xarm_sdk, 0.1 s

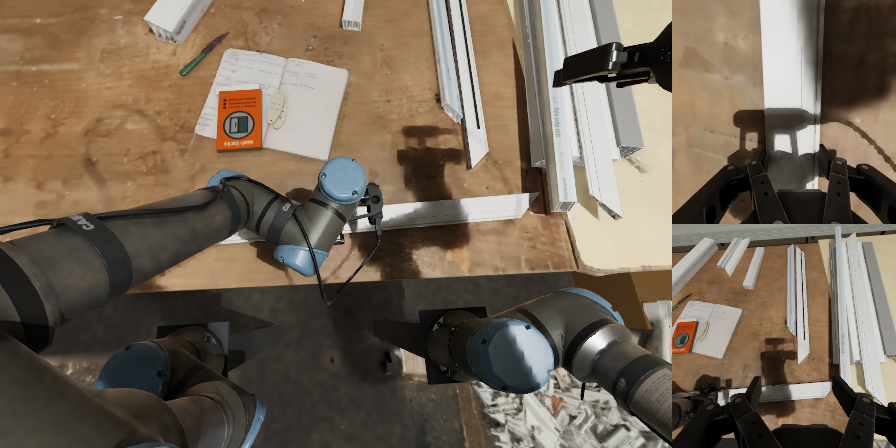R 370 -373 395, 50 0 -87, -3 -100 -1, 87. L 305 -33 -11, 6 0 -100, -100 -4 -6, 64. Camera 82 0 728, 28 -5 -96, -6 -100 3
right.set_servo_cartesian([370.3, -372.8, 395.1, -179.3, -29.9, -1.8])
right.set_gripper_position(844)
left.set_servo_cartesian([304.8, -32.6, -10.6, -176.3, -0.3, -87.5])
left.set_gripper_position(616)

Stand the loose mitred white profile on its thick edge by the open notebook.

left.set_servo_cartesian([305.1, -33.2, -9.0, -176.3, -0.3, -87.5])
left.set_gripper_position(229)
